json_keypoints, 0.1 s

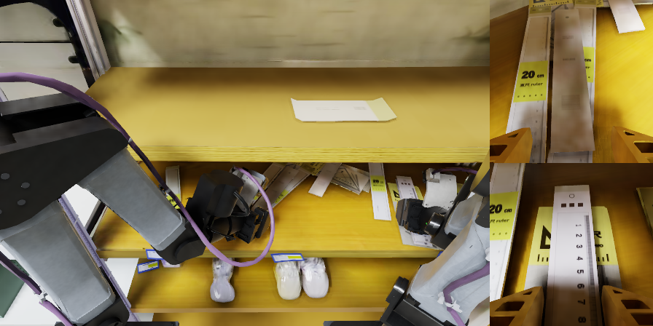R 268 -374 20, 81 -14 -58, -18 -98 -1, 36. L 261 -9 35, 69 -50 -51, -59 -81 -1, 51. Camera -155 6 526, 76 1 -65, 0 -100 -1
{"right": {"points": [171.1, -356.8, 89.4, 272.9, -346.2, 20.8, 262.6, -401.6, 20.0]}, "left": {"points": [178.2, 51.2, 97.0, 240.6, -37.8, 35.1, 282.3, 19.1, 35.6]}}

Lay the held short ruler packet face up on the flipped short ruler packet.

{"right": {"points": [169.1, -356.7, 94.4, 273.0, -342.5, 27.4, 260.4, -407.0, 26.4]}, "left": {"points": [191.4, 41.1, 94.3, 255.3, -46.8, 32.6, 295.8, 10.1, 33.0]}}
